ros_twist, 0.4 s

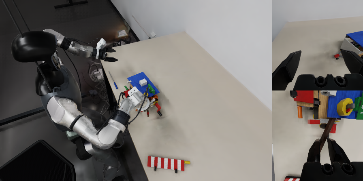R 350 -150 113, 40 26 -88, 89 12 44, 14. L 323 233 167, 93 -19 -32, -20 -98 -1, 82. Camera 117 -545 792, 26 58 -77, 92 -40 0

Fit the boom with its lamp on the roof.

right_twist: {linear: {x: -0.039, y: 0.020, z: -0.016}, angular: {x: 0.00, y: 0.08, z: 0.02}}
right_gripper: {position: 0.000}
left_twist: {linear: {x: 0.000, y: 0.000, z: 0.000}, angular: {x: 0.00, y: 0.00, z: 0.00}}
left_gripper: {position: 0.082}
